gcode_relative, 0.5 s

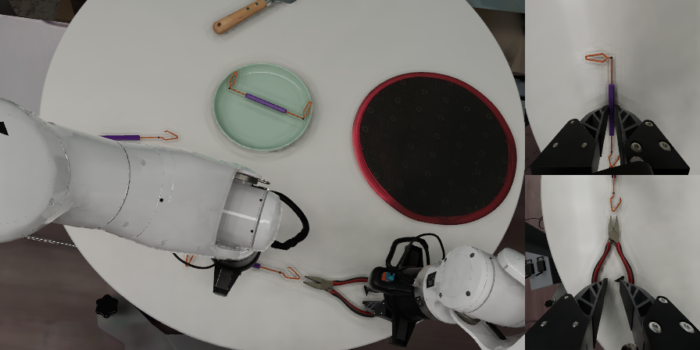R 268 -216 14, 9 32 -94, 96 -28 0, 23. L 333 -1 16, 0 0 -100, 96 -29 0, 7. Camera 148 0 865, 36 -5 -93, -2 -100 5

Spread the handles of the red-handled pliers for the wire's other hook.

T1 G91 G1 X0.3 Y-0.2 Z0.8 A0.0 B-0.1 C-0.6 S51.7
T2 G91 G1 X0.6 Y-0.2 Z0.1 A-0.1 B-0.2 C-0.1 S0.0
